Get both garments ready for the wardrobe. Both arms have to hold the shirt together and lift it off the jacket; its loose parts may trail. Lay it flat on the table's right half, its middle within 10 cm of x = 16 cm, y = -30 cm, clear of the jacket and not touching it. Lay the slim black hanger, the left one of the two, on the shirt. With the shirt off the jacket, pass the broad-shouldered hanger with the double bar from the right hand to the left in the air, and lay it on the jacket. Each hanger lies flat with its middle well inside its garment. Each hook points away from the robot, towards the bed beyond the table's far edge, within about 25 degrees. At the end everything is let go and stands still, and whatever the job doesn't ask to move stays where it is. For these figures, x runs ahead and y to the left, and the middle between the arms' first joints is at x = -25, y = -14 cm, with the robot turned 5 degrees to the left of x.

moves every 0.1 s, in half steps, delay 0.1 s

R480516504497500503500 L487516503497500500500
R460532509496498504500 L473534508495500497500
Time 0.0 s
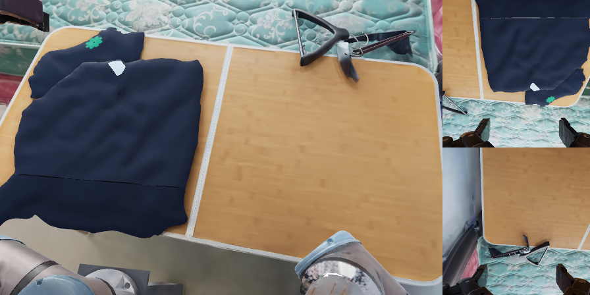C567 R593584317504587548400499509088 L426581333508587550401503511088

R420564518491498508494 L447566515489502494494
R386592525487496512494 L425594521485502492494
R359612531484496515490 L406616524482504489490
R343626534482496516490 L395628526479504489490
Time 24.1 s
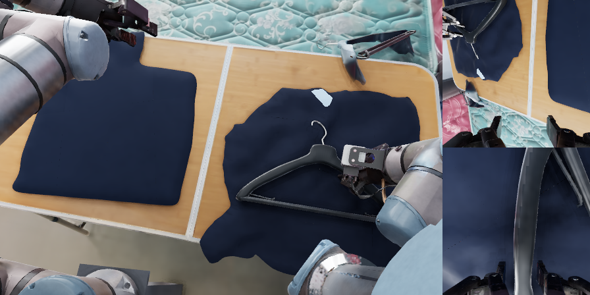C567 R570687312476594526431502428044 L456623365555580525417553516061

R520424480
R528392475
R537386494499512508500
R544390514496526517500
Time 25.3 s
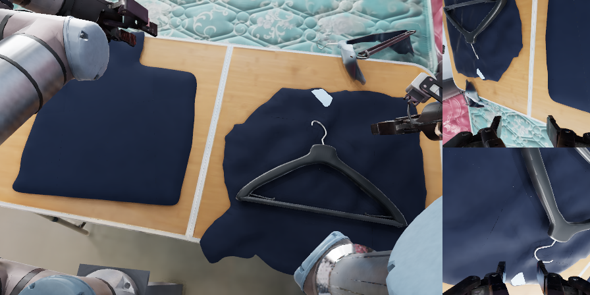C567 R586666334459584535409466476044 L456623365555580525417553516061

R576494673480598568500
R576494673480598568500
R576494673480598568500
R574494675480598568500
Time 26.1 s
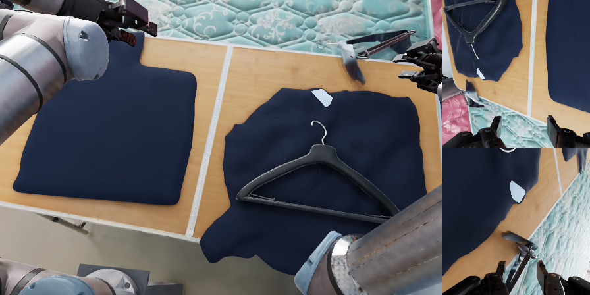C567 R605665376456567560454426549044 L456623365555580525417553516061

R547496616487566546500
R535498591491552538500
R522498561494534524500
R513498536498522515500
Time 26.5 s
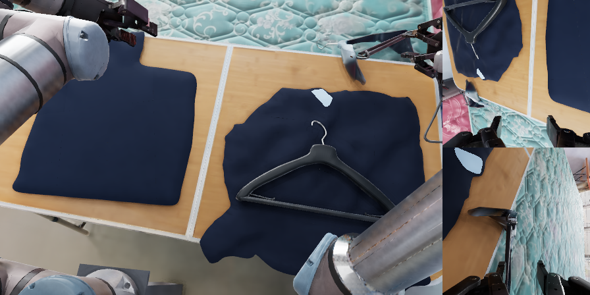C567 R612665391462562569486423562044 L456623365555580525417553516061

R507500520499512508500
R504500510498506504500
R500500506
hold
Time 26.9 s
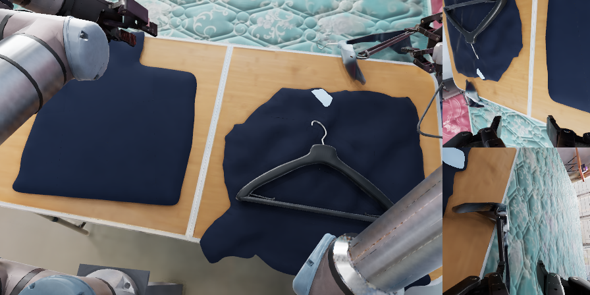C567 R613664394464561571494423564044 L456623365555580525417553516061

hold
hold
hold
hold
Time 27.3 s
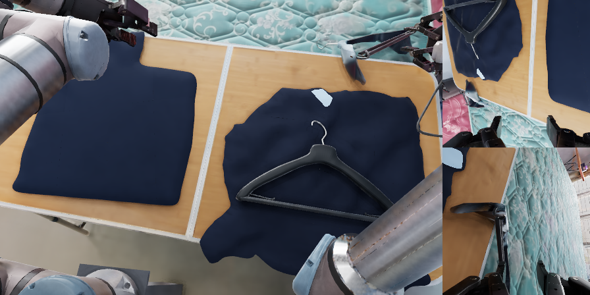C567 R613664395464561571495423564044 L456623365555580525417553516061

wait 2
R501514504
R501528510501496499500
R499556520500494500500
R498580528500492500500
R496596535501490501500
R496608541501490501500
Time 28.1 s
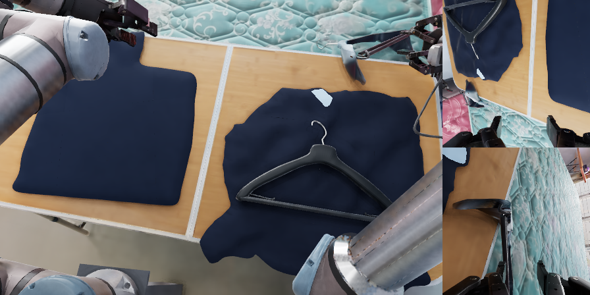C567 R613670397463562570494424564044 L456623365555580525417553516061

R486602550501492501500
R478596557
R469584565
R465576569
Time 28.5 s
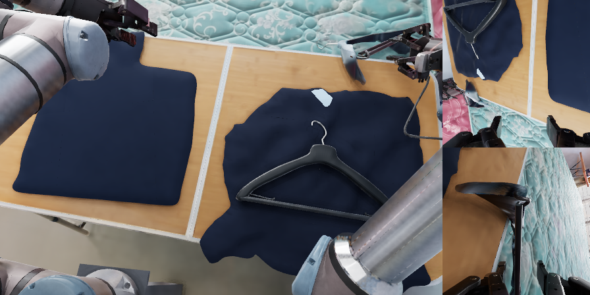C567 R612682402460561568492423564044 L456623365555580525417553516061

R468562560
R471550552
R479534534
R487522522
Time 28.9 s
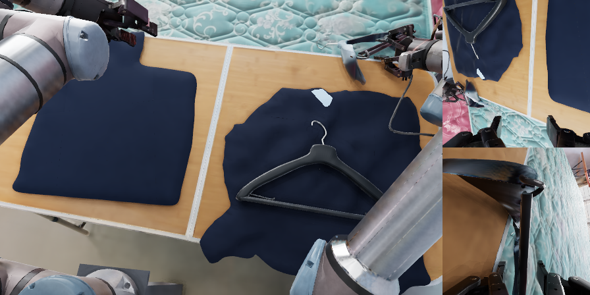C567 R608690410460561568491423563044 L456623365555580525417553516061

R494512511500500500460
R496510504500500500460
R497508500497500500460
R499508499
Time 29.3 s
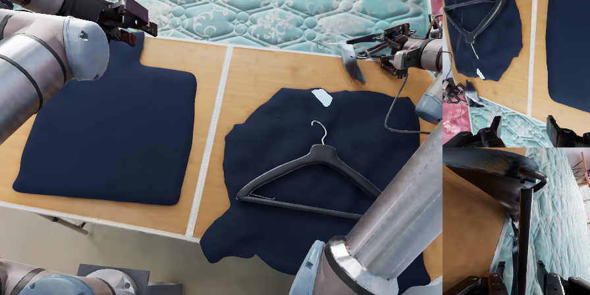C567 R607692412460561569491423563037 L456623365555580525417553516061

R500502500500500500470
R500500500500500500486
R500500500500500500491
R500500500500500500491
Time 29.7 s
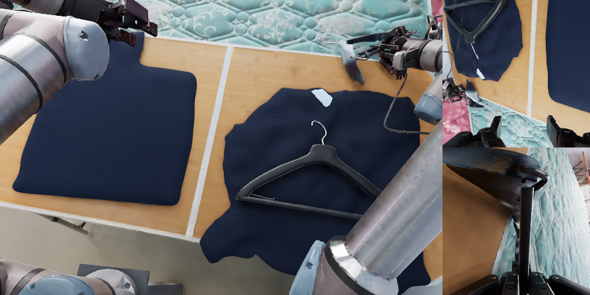C567 R607692412460561568491423564009 L456623365555580525417553516061

R500500500500500500491
hold
R500486500
R500472497
R498444494
R498418491
R487384485
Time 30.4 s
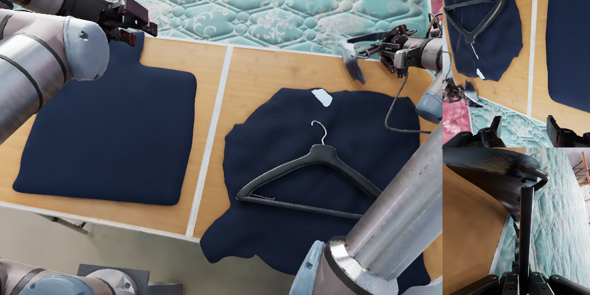C567 R606690411460561568491424564009 L456623365555580525417553516061

R477358477
R464342471
R451332466
R426346459500498500491
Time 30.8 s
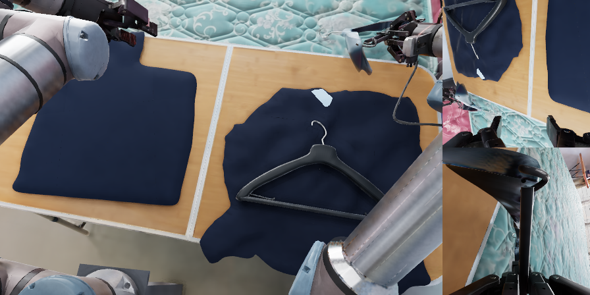C567 R604675409460561568491424564009 L456623365555580525417553516061

R407360452500494500491
R377390443500488500491 L523502514491504502500
R354414434500484500491 L545506530483510505500
R332436427500480500491 L568510544473516505500
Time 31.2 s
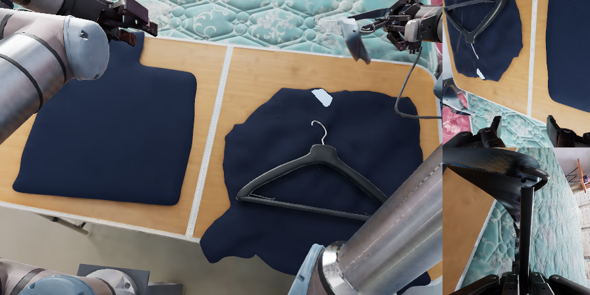C567 R596659405459561567490424564009 L457623365555580525417553516061

R319452422500478500491 L585512553467520508500
R309460420501478501491 L593514560463524509500
R305466418501476501491 L598514560460524509500
R305466418503476500491 L600516562460526509500
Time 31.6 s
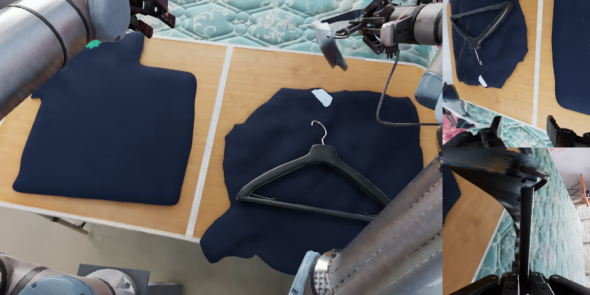C567 R573652395453562563484424563009 L466624371554584509416552515061

R305468418501476499491 L601516563460526509500
R305468418501476499491 L601516563460526509500
R305468418500476500491 L601514563460526509500
R305468418500476500491 L601514563458526510500
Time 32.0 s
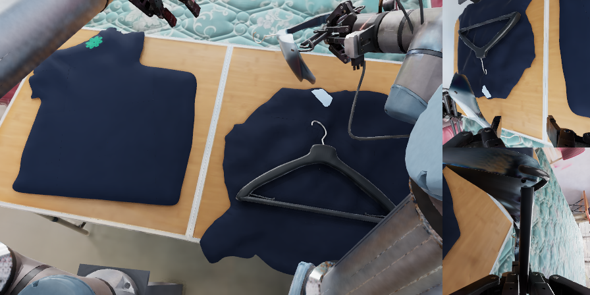C567 R552648387447561559479423561009 L476626378551586492416552515061

R304468417500476500491 L602514562458526510500
R304470417500478500491 L602514562458526510500
R304470417500478500491 L601516560458526510500
R321472424501480501491 L591514555463522509500
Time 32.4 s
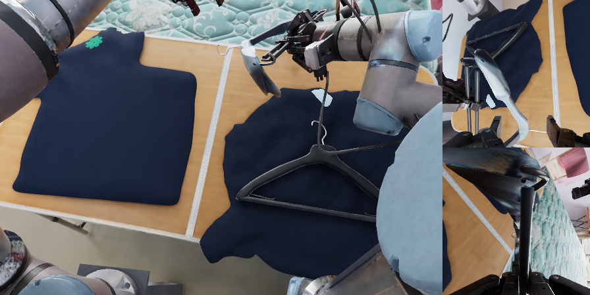C567 R526644376441562552472424558009 L490627387545584470415551516061

R337474430501480501491 L583514549467520508500
R370478444501484501491 L567510540473516505500
R397482455500488500491 L553508530478514506500
R431486470500492500491 L536506519484510503500
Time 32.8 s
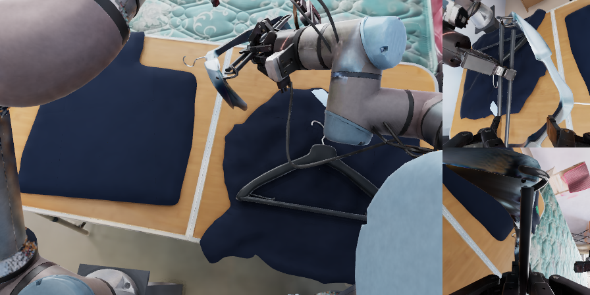C567 R506642368437561548468423556009 L500629393539580454415550516061

R459490480 L522504513491506502500
R478494490 L512504505
R490494495 L507504502
R496496498 L504502502
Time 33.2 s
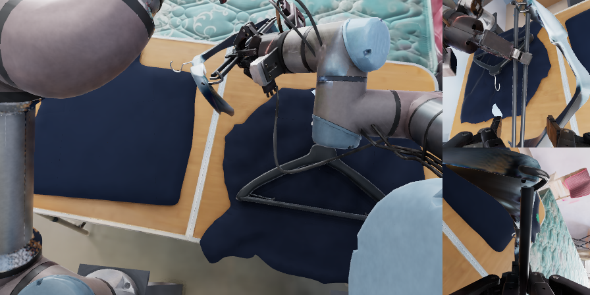C567 R499641365436562546466424555009 L503629395536578449415550516061

R497496500
hold
hold
hold
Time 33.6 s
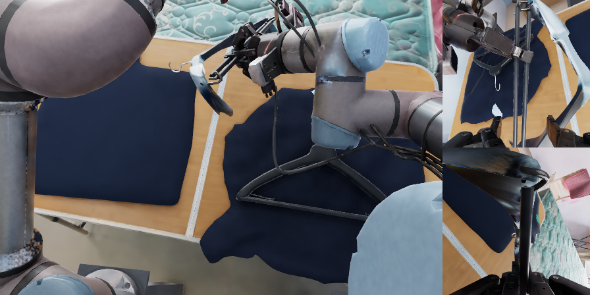C567 R499641364436561546466424555009 L504629396536578449415550516061

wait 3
L505512490
L511524482
L523546466501502499500
L536560453502504496500
L542574445502504496500
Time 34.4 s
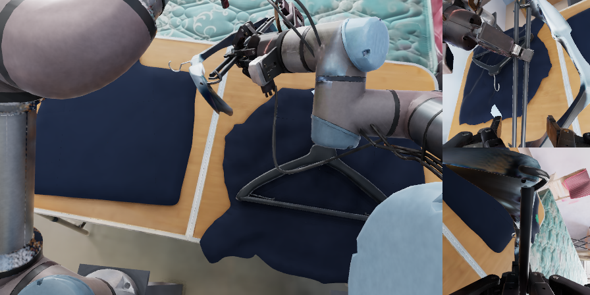C567 R499640364436561546466423555009 L505633394536578449415550516061

L545582439502504496500
L543582440
L540580443
L534566451
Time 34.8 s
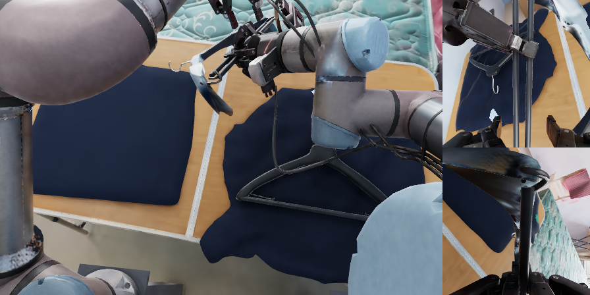C567 R499640364436561546466423555009 L510642387536578449416551518061

L527554461
L517534471
L511520482
L505508490501500499460
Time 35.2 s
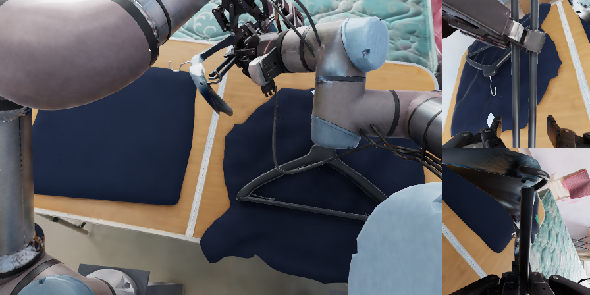C567 R499640364436561546466423555009 L514650382536578449416551518061

L502502496501500499460
L501498499501500499460
hold
L500496500500500500460
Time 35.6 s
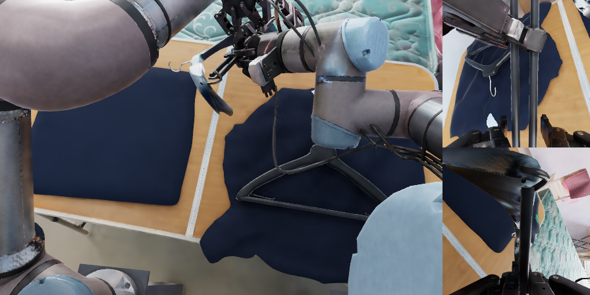C567 R499640364436561546466423555009 L514651381536578449416551519046

L500498500500500500470
L500498500500500500470
L500498500500500500470
hold
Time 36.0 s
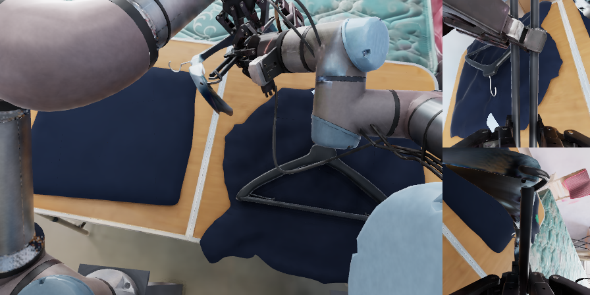C567 R499640364436561546466423555009 L514651381537578449416552519030

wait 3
R501500499500500500535
R501500499500500500535
R501500499500500500535
R500500500500500500535
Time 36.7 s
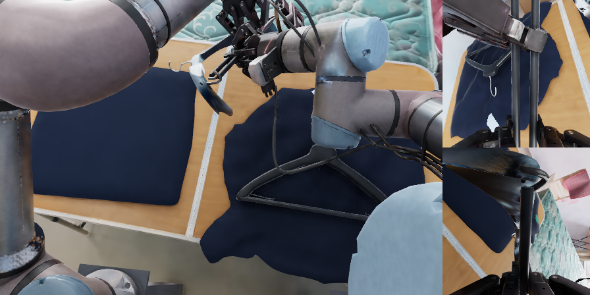C567 R499640364436561546466423555014 L514650381537578449416552519030

R500500500500500500524
R500500500500500500508
hold
hold
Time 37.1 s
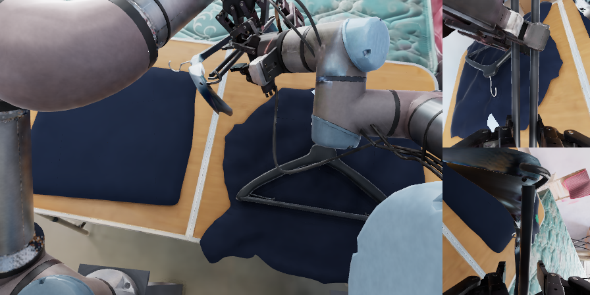C567 R499640364436561546466423555044 L514650381537578449416552519030

R513486488 L493510507
R528472478 L485518513
R556446458 L475524517
R580426443 L468530521
R602422428500498500500 L425526500509522498490
R617422418500494500500 L386522480519544494490
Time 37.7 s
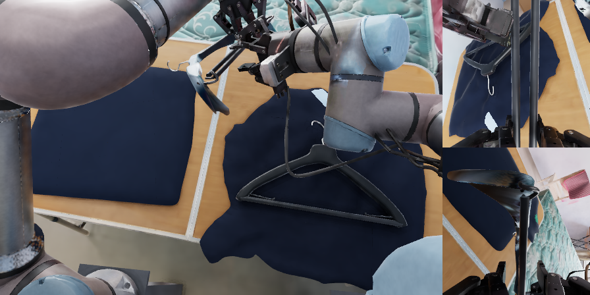C567 R505635360436561546466424555044 L512652383537578449417552519030

R627438412500488500500 L347518456527564492490
R635454405501484501500 L321508442535578491490
R638468402501482501500 L306504431538586488490
R641476400501480501500 L299504426539590487490
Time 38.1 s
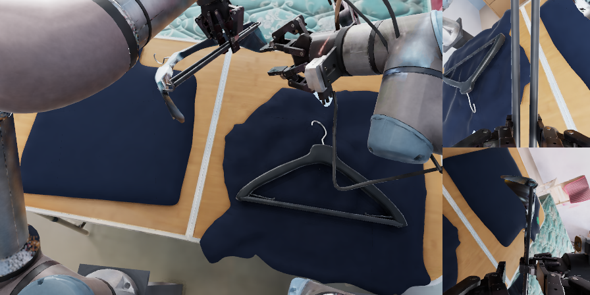C567 R520627350434562543463424554044 L496655379528582450425551543030

R641482400501478501500 L296502423539592487490
R644482400501478501500 L296502423539592487490
R644482400501478501500 L296502423540594488490
R644482400501478501500 L295502425540594488490
